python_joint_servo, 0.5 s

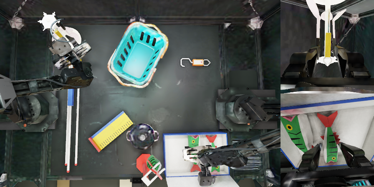R joints 40 2 46 5 40 -56, -187 -259 32, -9 -1 -100, -3 100 -1, 60. L joints 20 8 41 69 85 -139, 278 304 157, 79 54 -31, -57 82 -1, 29. Camera -1 3 888, 9 -1 -100, 0 -100 1
right.servo_j([0.695, 0.029, 0.807, 0.095, 0.699, -0.984])
right.gripper.move(0.060)
left.servo_j([0.346, 0.141, 0.715, 1.203, 1.482, -2.435])
left.gripper.move(0.029)

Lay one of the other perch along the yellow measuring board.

right.servo_j([0.685, 0.032, 0.818, 0.098, 0.697, -0.990])
left.gripper.move(0.030)
